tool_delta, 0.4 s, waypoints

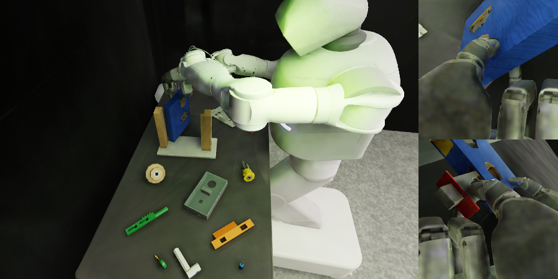R -90 650 957, -39 65 -66, 86 0 -51, 17, tips -48 -79 196, -46 -104 196, -29 -73 101, -9 -76 96, 11 -84 87. L -141 623 845, -14 98 -12, -91 -8 42, 26, tips -44 79 195, -45 115 195, -23 80 98, -2 81 92, 15 86 84. Camera 826, 0 72 70, 100 0 0

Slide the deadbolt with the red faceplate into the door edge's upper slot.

R497500504499499500483t500500500i500500500 L500500500500500500474t500500500i500500500m500500500
